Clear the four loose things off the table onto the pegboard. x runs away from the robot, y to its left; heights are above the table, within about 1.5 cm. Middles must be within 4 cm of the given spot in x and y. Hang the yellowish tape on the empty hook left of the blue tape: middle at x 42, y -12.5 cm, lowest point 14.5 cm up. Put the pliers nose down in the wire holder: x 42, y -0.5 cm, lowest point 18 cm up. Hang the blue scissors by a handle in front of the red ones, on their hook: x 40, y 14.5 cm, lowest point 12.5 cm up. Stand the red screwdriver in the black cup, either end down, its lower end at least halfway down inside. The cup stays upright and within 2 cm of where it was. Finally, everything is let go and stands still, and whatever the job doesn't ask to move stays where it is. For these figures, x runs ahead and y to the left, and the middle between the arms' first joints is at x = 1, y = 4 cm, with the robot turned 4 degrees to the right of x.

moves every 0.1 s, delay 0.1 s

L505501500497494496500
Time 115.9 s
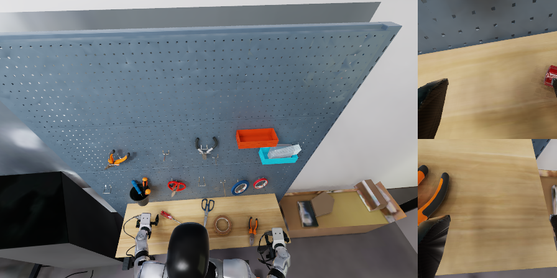C549 R583764312509564576598480505082e555716247 L414770338494552585599516497082e434727263

L509502501493488492500
L512501502491483490493
L511500501491482489493
L512500501491482489492
L512500501491482489495
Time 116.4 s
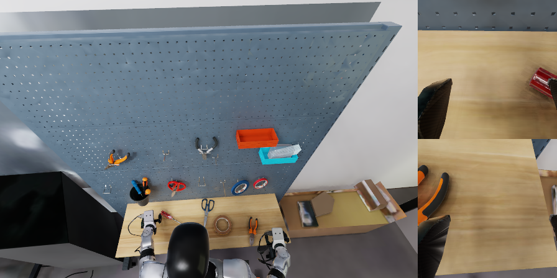C549 R583764312509564576598480505082e555716247 L418771339484563576598504517073e439729264

L513501501490482489494
L513501500490483489500
L513502500490483489494
L513502500490483489500
L514502500490483489494
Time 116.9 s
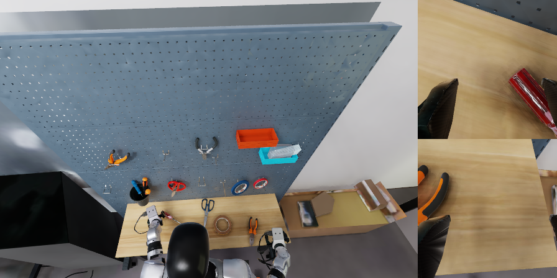C549 R583764312509564576598480505082e555716247 L422772340477575561591495541065e446730270

L515502499490483488500
L515502499490483488495
L515503499490484488500
L517504499490484489494
L518503500490484489495
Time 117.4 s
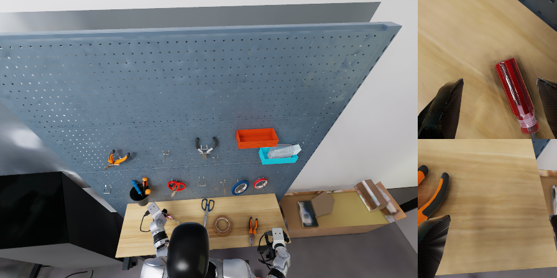C549 R583764312509564576598480505082e555716247 L427773340476588541572489568055e454727280

L517503501491485489494
L515502501492487491500
L514502502494490492500
L513500503495491493500
L514499504496491493500
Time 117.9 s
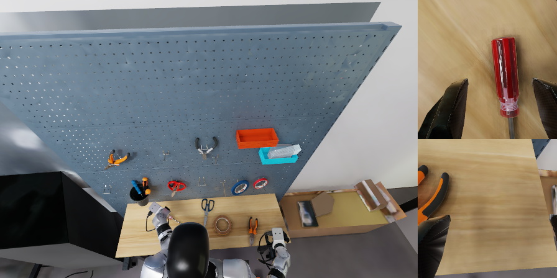C549 R583764312509564576598480505082e555716247 L431775339481595524555490583050e458723288

L514499505496491493500
L513499505497494494500
L509498505499498497500
L505496505
L504495507
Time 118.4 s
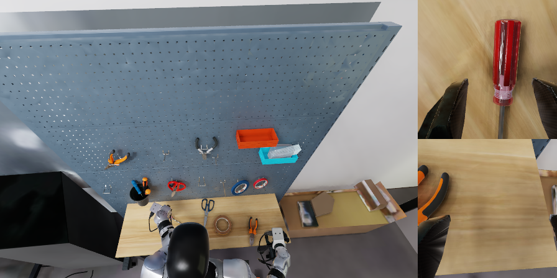C549 R583764312509564576598480505082e555716247 L434776338485597517545491589050e459721291

L505495507
L505495507
L504496506
L503497505
L502498503
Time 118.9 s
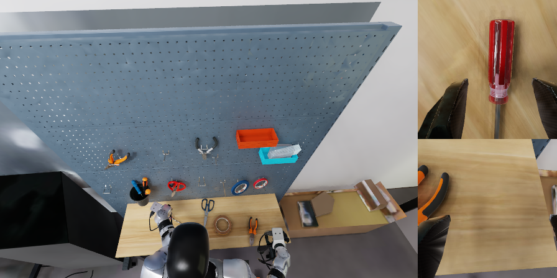C549 R583764312509565576598480505082e555716247 L435775339485597518546491588050e460721291

hold
hold
hold
L498503502501500503500
L496507503503500506500
L494510503503499508500
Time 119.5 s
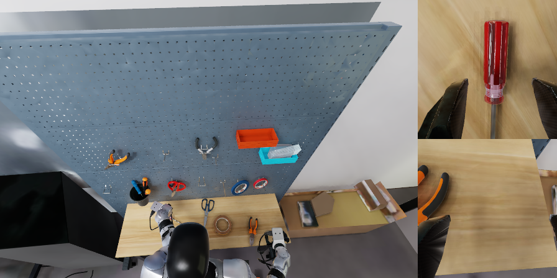C549 R583764312509565576598480505082e555716247 L435775340484597520546489588050e460721291

L492511502503499509500
L492511502503499508500
L492511500502500508500
L493511500501500506500
L493510499500500504500
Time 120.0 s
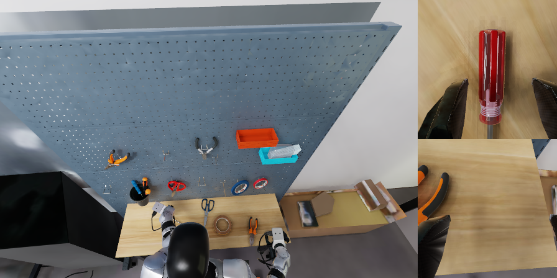C549 R583764312509565576598480505082e555716247 L434779342475594525546489588050e459721290

L494509498
L496508500
L496508500
L497508499
L497505499500500502460
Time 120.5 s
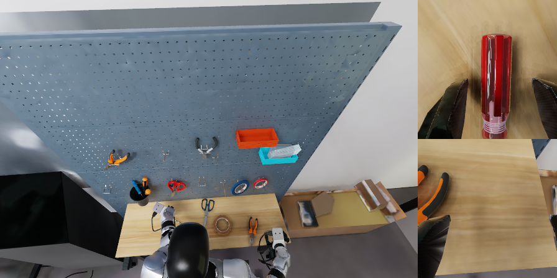C549 R583764312509565576598480505082e555716247 L433783342473593525546490588050e457721291

L497502499500500502460
L496500499500500502465
L497500499500500501478
L497500499499500501478
L497500499499500501478
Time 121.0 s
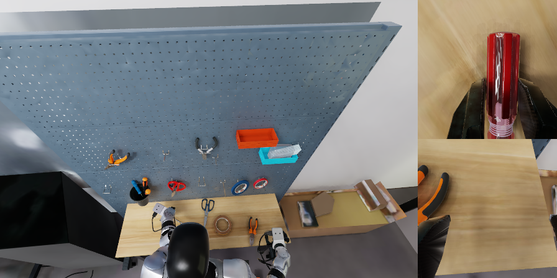C549 R583764312509565576598480505082e555716247 L433783342473593525546490588023e456721291

L498501499
L498500499
L498500499
hold
hold
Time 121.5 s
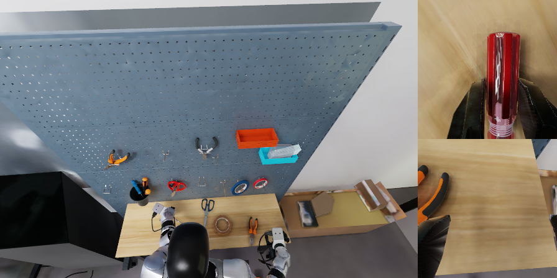C549 R583764312509565576598480505082e555716247 L432783342472593525546490588023e456721291

hold
L500494500500504501490
L501487500499509502490
L502486502499516503490
L504488504499520504490
L507493504498523504490
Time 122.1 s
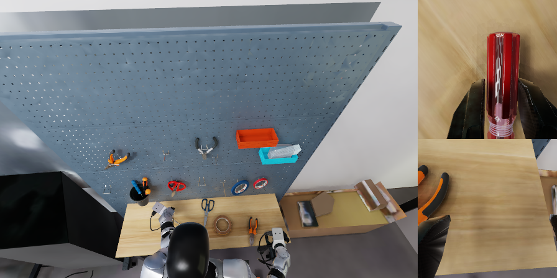C549 R583764312509565576598480505082e555716247 L433780342473592527559493580023e457722289

L508494504499524504490
L508495503499524504490
L508494503499523505490
L507491503500523505490
L507490502501523505490
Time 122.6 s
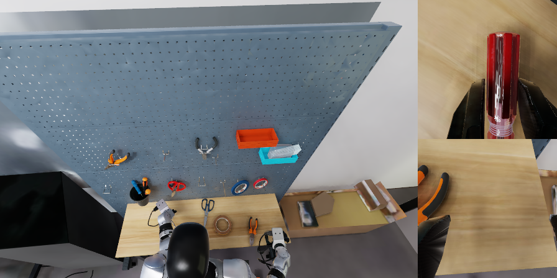C549 R583764312509565576598480505082e555716247 L436778343478592534583500555023e455725285

L505486500502523505490
L504483500504523504490
L502477498506523504490
L501472497507523504490
L500463495511521503490
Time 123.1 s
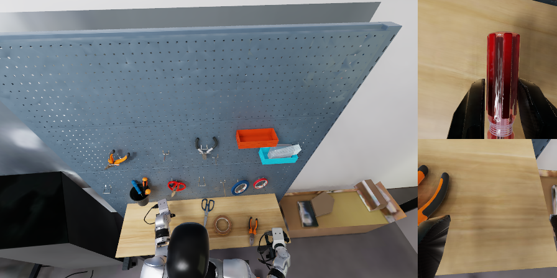C549 R583764312509565576598480505082e555716247 L435771341483588544597506525023e448727278

L498457493513520502490
L496447490517517499490
L492441488519514498490
L488437486521510497490
L483435486522506496490
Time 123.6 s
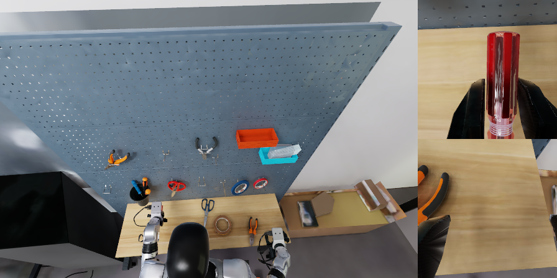C549 R583764312509565576598480505082e555716247 L431752336492577563600507504023e438728267

L480434486523504496490
L477434487524502496490
L476435489524501496490
L475435491525500496490
L474438493525499497490e487491488
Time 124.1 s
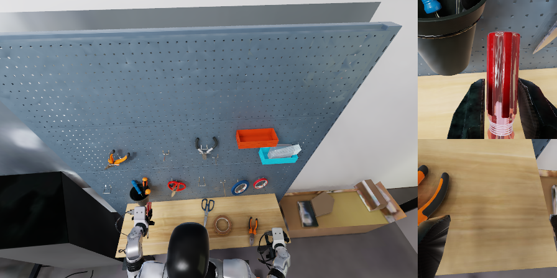C549 R583764312509565576598480505082e555716247 L423725330501552585600501499023e430725259

L474441494524498497490e488492491
L476443498524499496490
L476446501524498496490
L477449505524498497490
L477452508524498498490
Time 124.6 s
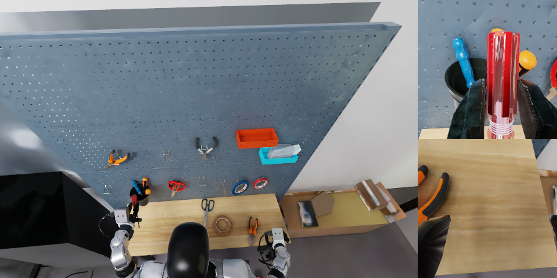C549 R583764312509565576598480505082e555716247 L414700330501519598600496499023e427723259

L478455513524498499490
L478458516523497499490
L479463522522497500490
L481466527522498501490
L486477523517498502490
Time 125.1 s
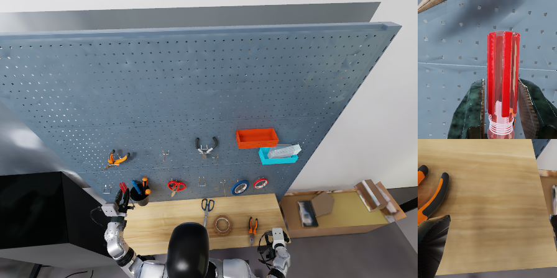C549 R583764312509565576598480505082e555716247 L407681338501482598600493498023e427722269

L490487515511498502490
L493493509506498502490
L494495507505498501490
L495495505504499500490
L495494504505499500490
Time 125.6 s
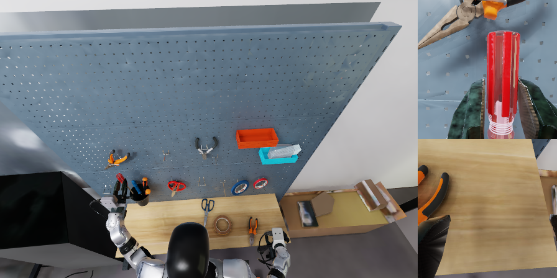C549 R583764312509565576598480505082e555716247 L404676345499468595600495499023e428720276

L496494505505499501490
L496493504505499501490
L496496502503499501490
L496497499
L497498498
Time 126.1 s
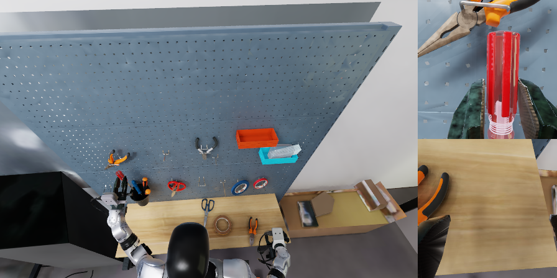C549 R583764312509565576598480505082e555716247 L404675347499464593600496499023e428720279

L498497498
L497497497
L497497497
L497497497
L498498498
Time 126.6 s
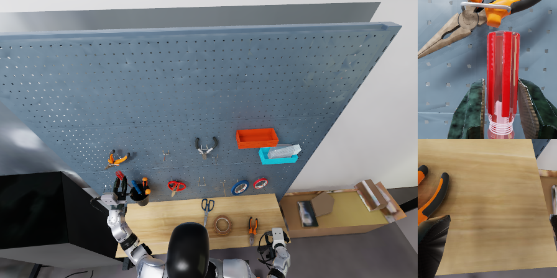C549 R583764312509565576598480505082e555716247 L403675347499463593600496500023e428720279

hold
hold
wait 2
L500512499501500499490
L500525497502500499490
L500534496504500499490
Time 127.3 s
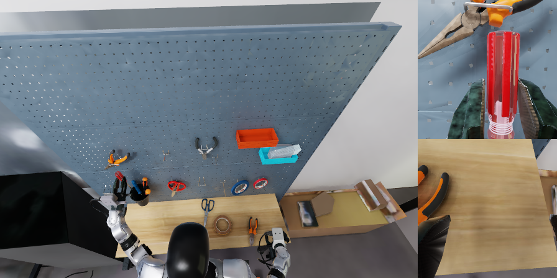C549 R583764312509565576598480505082e555716247 L403677346499462593600496500023e429721278

L500536496504500501490
L500536497504499501490
L501536498503499501490
L501523499
L502522500501500501490
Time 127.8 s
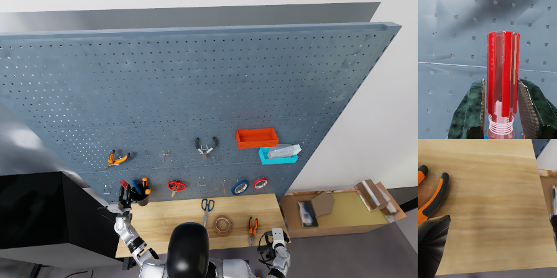C549 R583764312509565576598480505082e555716247 L403692345498457590600494500023e436725275

L502522500502500500490
L502525500
L502515501
L503512501
L503512501
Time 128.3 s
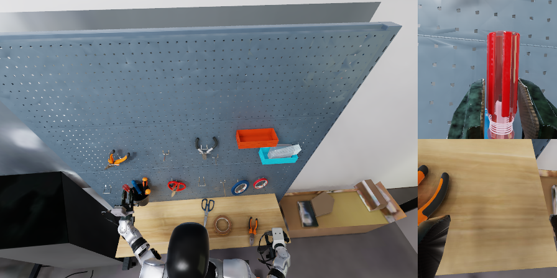C549 R583764312509565576598480505082e555716247 L403700344497456590600494501023e438726275

L503512501501501500490
L503511502
L503510502
L503509501
L503509501
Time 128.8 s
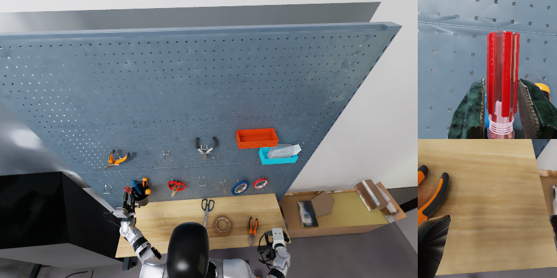C549 R583764312509565576598480505082e555716247 L403705344497455589600495500023e438726276

L503507501
L503505502
L503502502
L503501502
L503500502
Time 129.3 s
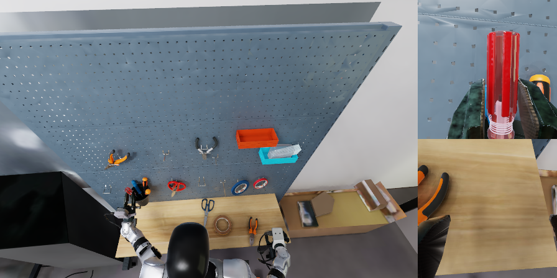C549 R583764312509565576598480505082e555716247 L403707344497455589600495500023e438726277

L503500502
L503499502
L503500501
L502500501
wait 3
R489503502497499501490 L501500500501500500524
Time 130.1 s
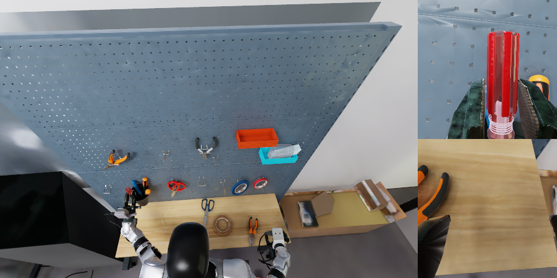C549 R583764312509565576598480505082e555716247 L403707344497455589600494500023e438726277

R478506503494497503490 L501500500501500500524
R465508505491495504485 L500500500501500500519
R459511505490495505490 L500502500
R457512505490495505495
R457511504490495504490 L500501496
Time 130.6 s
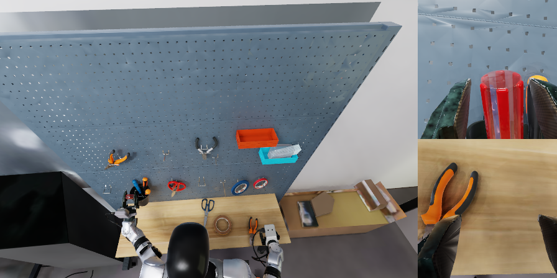C549 R572766314503572569598485511063e554716247 L403707344498454589600495500045e438726277

R456510504490496504490 L500502493
R455509505490496504495 L500502490
R466508503492497503500 L499501492
R466508502493497503490 L498501491
R462508502493497503490 L499502489
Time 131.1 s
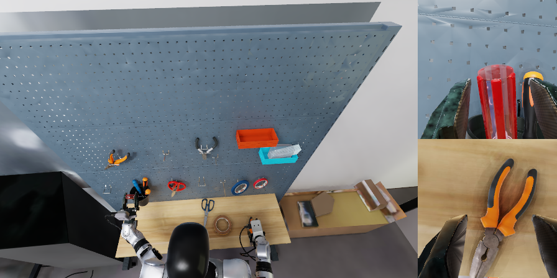C549 R556769315496581559598492518052e552719249 L404708342499454589600496499045e439727275

R455508503492496503494 L499502487
R466506502494496502500 L499501489
R466506500494497502500 L498500487
R462506501494497502500 L499501484
R455506502493497502500 L499501481
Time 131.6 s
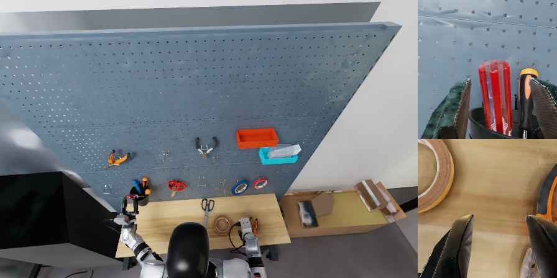C549 R541772316491586551598497522044e548723253 L404709337499455589600496499045e440728271

R466504501495497501500 L499500485
R466504499495497501500 L498500482
R463504500495497500500 L499501478
R465503501496497501500 L498501479
R468502501497497500500 L499500479
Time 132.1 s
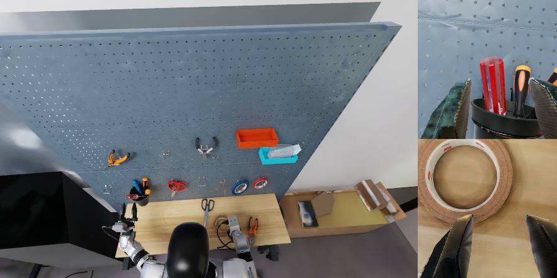C549 R526774317487589543597502524044e541727258 L404710329499455589600495499045e442730265

R470502500498497500500 L498501479
R469501501498497500500 L498502478
R480501501 L498500486
R482500501 L498500492
R483501500 L498500496
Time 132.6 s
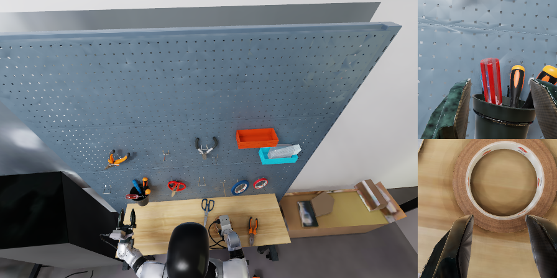C549 R516774317487591540597503525044e534729261 L405711323499454589600495499045e443730261

R481500501 L498501496
R483499501 L498501496
R485499501500497500500 L498500496
R485499501500497500500 L498500498
R484499502
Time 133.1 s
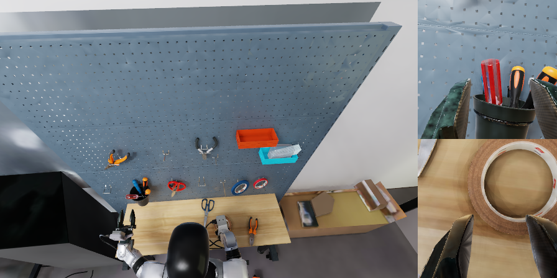C549 R512775316487591539597503525044e531730262 L404711322498454589600495499045e443730260

R484499501
R487499501
R490499501
R492498502
R492498502
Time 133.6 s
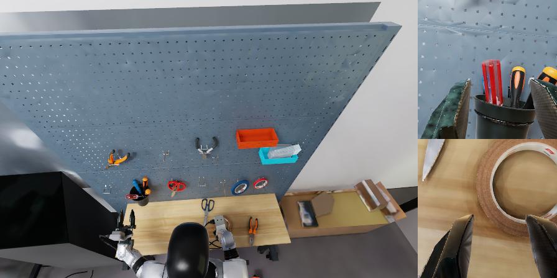C549 R510775316488591539597502525044e529730262 L404711322498454589600495499045e443730260

R492498502
R492498502
R493498501
R496499501
R498499500
hold
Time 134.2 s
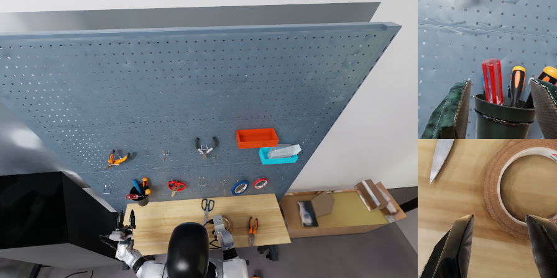C549 R508775317487591539596502527044e528730263 L404711322498454589600495500045e443730260

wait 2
R498503503
R497505506
R496508508
R497509507
R497510507
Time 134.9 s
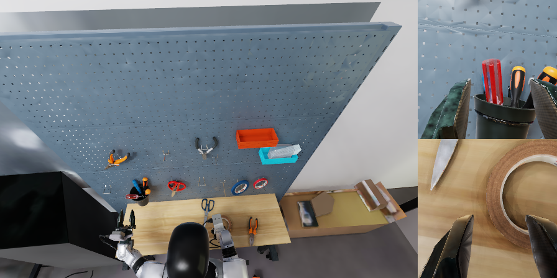C549 R507777319487591540596502527044e528730265 L404711322498454589600495500045e443730260

R497510507
R497510507
R497511506
R498507504
R498507502
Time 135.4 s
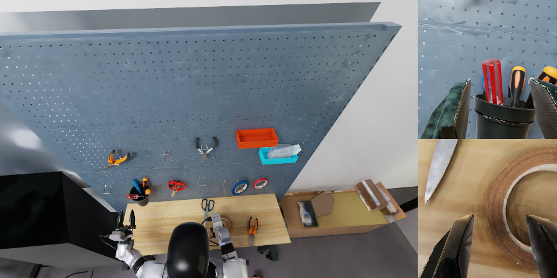C549 R506780322487591540596502527044e527730267 L404711322498454589600495500045e443730260

R499507503
R499507503
R499508503
R499508503
R499508503
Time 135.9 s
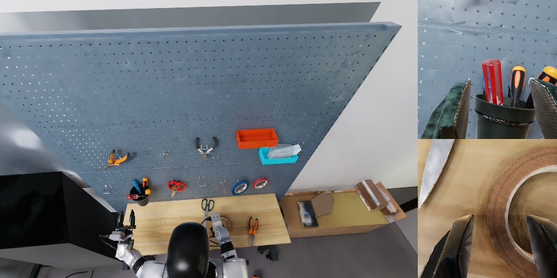C549 R506783323487591539596502527044e526730268 L404711322498454589600495500045e443730260

R499505502499500501460
R499502501499500501460
R499501500500500500471
R500501500500500500482
R500501500500500500482
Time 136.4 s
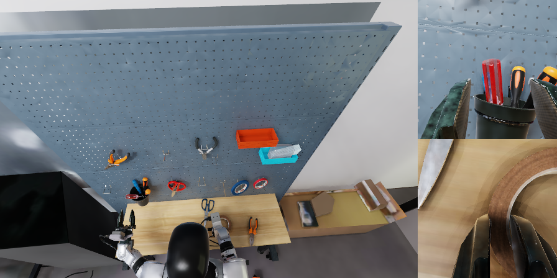C549 R505785323487591539596503527018e526730269 L404711322498454589600495500045e443730260

R501501500500500500482
hold
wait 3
R500489498504500501490
R500478498508501502490
R499470499515501504490
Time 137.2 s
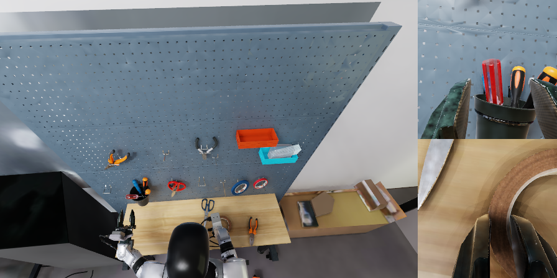C549 R505784322486590540596503527018e527730267 L404711322498454589600495500045e443730260

R498466504522501505490
R498466504525501505490
R498464505527501505490
R498463505527501505490
R498463505527501504490
